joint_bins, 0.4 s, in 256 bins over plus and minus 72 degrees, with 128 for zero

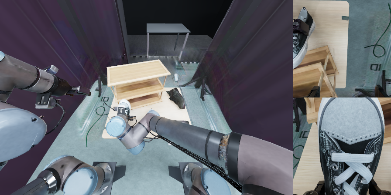R joints 138 -77 118 -160 -107 -138, 356 183 159, 52 16 -84, 9 -99 -13, 71. L joints 72 -126 113 -102 -82 -16, 372 365 414, 45 0 -89, -1 100 0, 88. Camera 80 8 763, 62 0 -79, 1 -100 0

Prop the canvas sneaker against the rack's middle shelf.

126 132 127 124 129 121 90 128 128 128 128 128 128 255
